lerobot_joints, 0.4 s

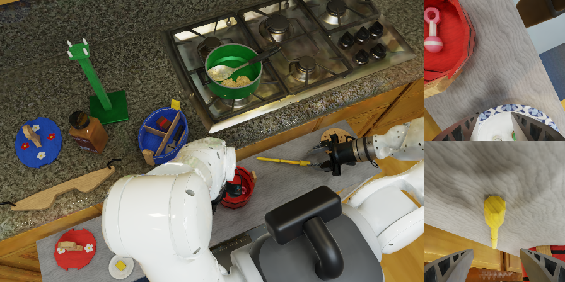R joints 75 -23 -142 -105 -116 40 -26, 271 -317 -55, 42 65 -63, -84 54 0, 40. L joints -69 -86 61 -131 -80 10 -34, 254 82 31, 0 1 -100, -87 49 0, 29. Camera 1 194 977, 42 -20 -89, -43 -90 0
{"right_j1.pos": 74.8, "right_j2.pos": -23.1, "right_j3.pos": -142.4, "right_j4.pos": -104.5, "right_j5.pos": -115.8, "right_j6.pos": 39.9, "right_j7.pos": -26.4, "right_grip.pos": 47, "left_j1.pos": -69.1, "left_j2.pos": -86.4, "left_j3.pos": 60.8, "left_j4.pos": -131.2, "left_j5.pos": -79.9, "left_j6.pos": 10.3, "left_j7.pos": -33.5, "left_grip.pos": 34}

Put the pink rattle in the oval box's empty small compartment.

{"right_j1.pos": 77.2, "right_j2.pos": -22.3, "right_j3.pos": -143.8, "right_j4.pos": -104.5, "right_j5.pos": -116.3, "right_j6.pos": 38.9, "right_j7.pos": -27.0, "right_grip.pos": 48, "left_j1.pos": -58.1, "left_j2.pos": -98.6, "left_j3.pos": 48.6, "left_j4.pos": -115.2, "left_j5.pos": -87.8, "left_j6.pos": 17.1, "left_j7.pos": -34.5, "left_grip.pos": 33}
